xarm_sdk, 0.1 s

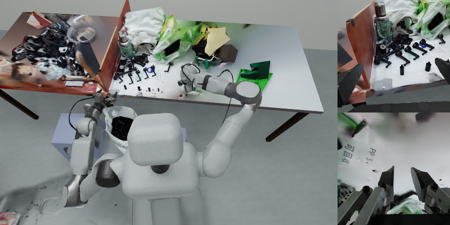R 645 -160 67, 48 7 -88, -27 96 -7, 28. L 543 322 176, 93 -27 -24, -27 -96 0, 100. Camera -166 -37 1136, 48 -1 -88, -5 -100 -2
right.set_servo_cartesian([644.6, -160.0, 66.9, -175.2, 28.4, -161.8])
right.set_gripper_position(238)
left.set_servo_cartesian([543.2, 322.0, 175.8, 179.6, -75.9, -15.4])
left.set_gripper_position(850)

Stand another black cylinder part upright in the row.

right.set_servo_cartesian([661.3, -225.0, 60.6, -173.9, 25.5, -161.7])
right.set_gripper_position(242)
